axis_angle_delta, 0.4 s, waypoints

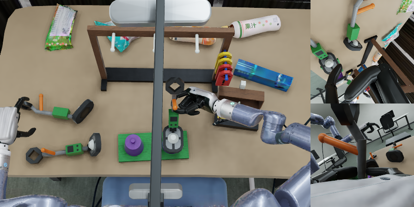R 367 -49 163, -27 96 5, 84 27 -46, 12, tips -9 97 122, -23 102 146, -27 73 96, -43 81 86, -57 79 69. L 331 388 176, 50 -64 -59, 83 15 54, 84, tips 27 68 141, 42 140 148, 37 72 86, 53 78 76, 67 77 62. Camera -72 0 1278, 38 0 -93, 1 -100 0

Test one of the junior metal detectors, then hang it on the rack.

right position: 0.6 2.1 3.8; rotation: -0.27 -0.96 -0.02 4.1; gripper: 0.0; index: 0.0 -0.1 0.0; middle: 0.0 0.0 0.0
left position: 0.0 0.0 0.0; rotation: 0.63 0.44 -0.64 0.1; gripper: 8.7; thumb: 0.0 0.1 0.0; index: 0.0 0.0 0.0
